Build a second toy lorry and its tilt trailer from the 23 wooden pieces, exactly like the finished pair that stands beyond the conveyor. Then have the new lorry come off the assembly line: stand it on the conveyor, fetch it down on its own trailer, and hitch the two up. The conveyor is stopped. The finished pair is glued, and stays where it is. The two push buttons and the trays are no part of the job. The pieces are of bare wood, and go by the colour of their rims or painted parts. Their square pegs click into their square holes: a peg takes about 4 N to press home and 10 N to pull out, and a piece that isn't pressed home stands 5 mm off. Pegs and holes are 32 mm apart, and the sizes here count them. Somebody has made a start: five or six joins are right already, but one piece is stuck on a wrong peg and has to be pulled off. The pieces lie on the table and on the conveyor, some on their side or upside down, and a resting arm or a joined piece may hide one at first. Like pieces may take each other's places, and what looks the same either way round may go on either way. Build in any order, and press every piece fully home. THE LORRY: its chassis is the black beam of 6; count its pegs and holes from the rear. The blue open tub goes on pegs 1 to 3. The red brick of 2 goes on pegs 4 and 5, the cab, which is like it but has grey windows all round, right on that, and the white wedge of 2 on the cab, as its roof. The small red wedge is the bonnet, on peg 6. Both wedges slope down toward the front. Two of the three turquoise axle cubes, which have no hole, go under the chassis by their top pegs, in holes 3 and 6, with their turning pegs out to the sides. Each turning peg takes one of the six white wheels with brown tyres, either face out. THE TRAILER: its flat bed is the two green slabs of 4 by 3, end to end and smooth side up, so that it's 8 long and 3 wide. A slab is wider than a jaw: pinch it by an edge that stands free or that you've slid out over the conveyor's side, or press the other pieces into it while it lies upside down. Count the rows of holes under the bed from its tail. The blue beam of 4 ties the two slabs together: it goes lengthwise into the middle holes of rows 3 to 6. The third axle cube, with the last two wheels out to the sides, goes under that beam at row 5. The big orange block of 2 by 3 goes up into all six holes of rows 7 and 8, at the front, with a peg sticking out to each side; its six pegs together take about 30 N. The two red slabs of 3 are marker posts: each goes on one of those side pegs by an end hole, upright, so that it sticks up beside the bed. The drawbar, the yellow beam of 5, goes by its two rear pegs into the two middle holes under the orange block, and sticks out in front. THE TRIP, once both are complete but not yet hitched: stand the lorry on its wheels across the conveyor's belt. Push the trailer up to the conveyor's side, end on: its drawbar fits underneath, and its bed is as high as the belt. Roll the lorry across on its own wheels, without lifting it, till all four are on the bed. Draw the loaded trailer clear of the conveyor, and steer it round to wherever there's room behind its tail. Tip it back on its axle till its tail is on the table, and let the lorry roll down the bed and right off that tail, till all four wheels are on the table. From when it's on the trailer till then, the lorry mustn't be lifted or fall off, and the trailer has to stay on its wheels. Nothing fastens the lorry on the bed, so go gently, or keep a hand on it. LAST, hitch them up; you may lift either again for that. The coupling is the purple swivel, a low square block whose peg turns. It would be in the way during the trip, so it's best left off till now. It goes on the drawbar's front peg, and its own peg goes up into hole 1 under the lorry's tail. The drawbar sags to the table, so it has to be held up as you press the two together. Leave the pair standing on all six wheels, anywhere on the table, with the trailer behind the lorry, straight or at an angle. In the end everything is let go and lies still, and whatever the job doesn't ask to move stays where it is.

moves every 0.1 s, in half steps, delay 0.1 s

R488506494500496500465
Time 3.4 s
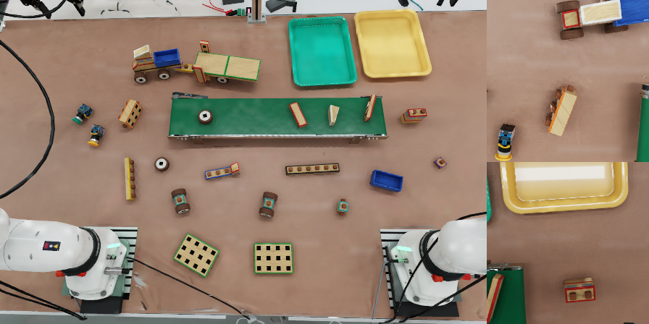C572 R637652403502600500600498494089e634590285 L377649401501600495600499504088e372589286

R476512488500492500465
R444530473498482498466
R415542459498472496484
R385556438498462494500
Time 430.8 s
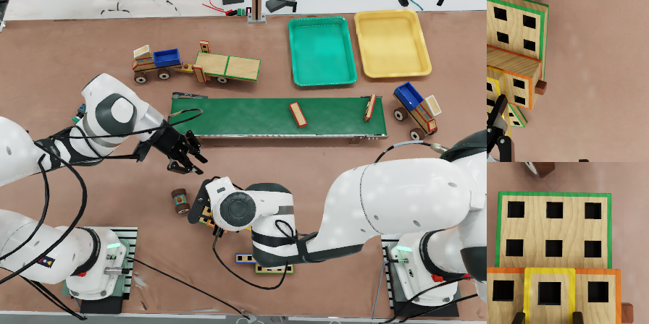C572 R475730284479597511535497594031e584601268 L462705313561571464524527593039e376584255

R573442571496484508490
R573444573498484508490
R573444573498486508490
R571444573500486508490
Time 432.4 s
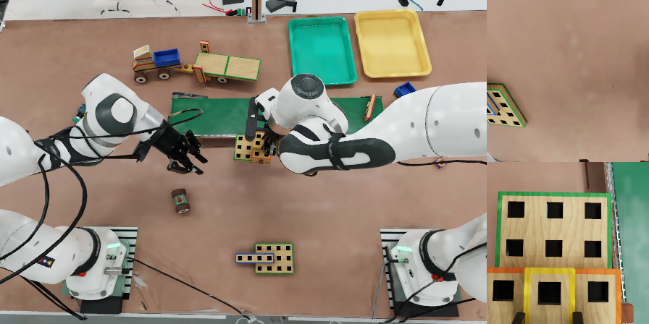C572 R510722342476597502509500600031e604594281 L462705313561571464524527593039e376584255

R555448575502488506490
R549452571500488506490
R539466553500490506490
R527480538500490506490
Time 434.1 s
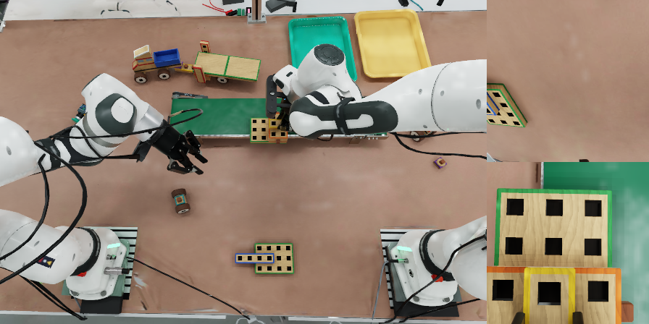C572 R521724357476597500501501600031e605596287 L462705313561571464524527593039e376584255

R490498500502500506490
R494498498
R494498496
R498498496
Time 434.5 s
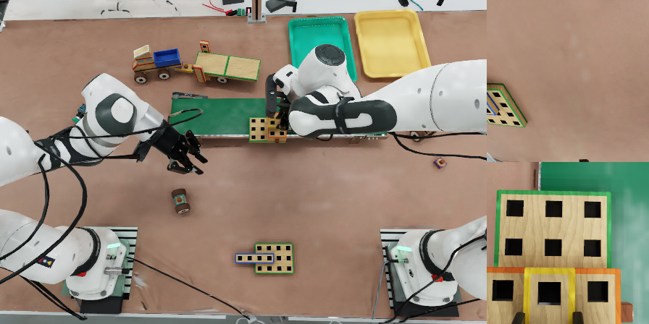C572 R520724358474597500501500600031e605596287 L462705313561571464524527593039e376584255

R500498494
R502498494
R502498494
R504498494
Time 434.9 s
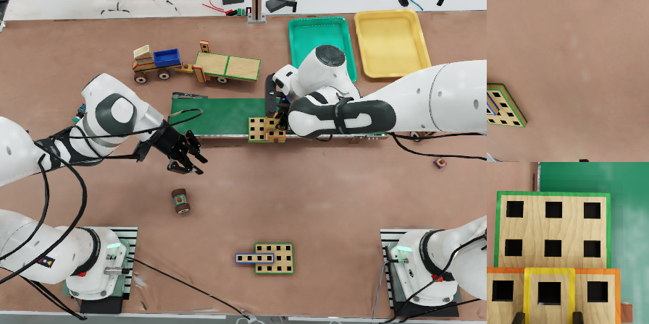C572 R519724358473596501501500600031e605596287 L462705313561571464524527593039e376584255

R504498494
R504498494
R504498494
R504498494500500500523 L496504498504506502517
R504498494500500500523 L490508494508510502517
R504498494500500500523 L476522488518524508515
R504498496500500500515 L462536481526538514500
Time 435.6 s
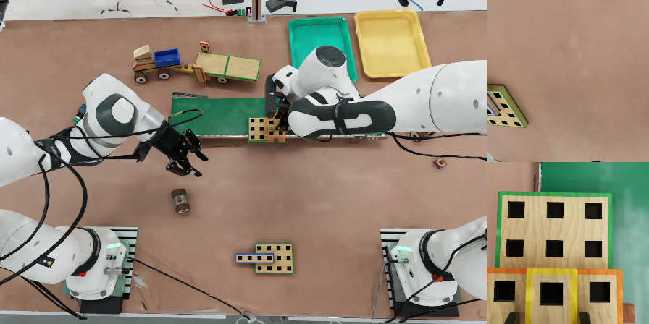C572 R519724357473596500501500600046e605596287 L462706312560572464525526593055e376584254

R506492502 L448550473536552518500
R506488506 L440558465544562521500
R508476506 L435562461548568523500
R510466506 L431562459550570525500
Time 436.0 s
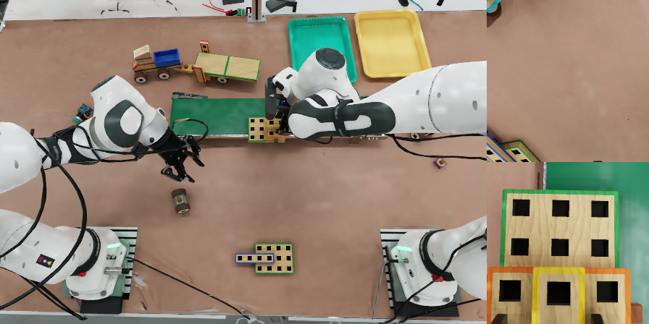C572 R520725357473596500501500600054e605596287 L456713309543582464546514588056e377584253

R514448504 L427558459552572525500
R518436500 L425556461552572525500
R522438496 L423554461552572523500
R522444494 L420552463552572523500
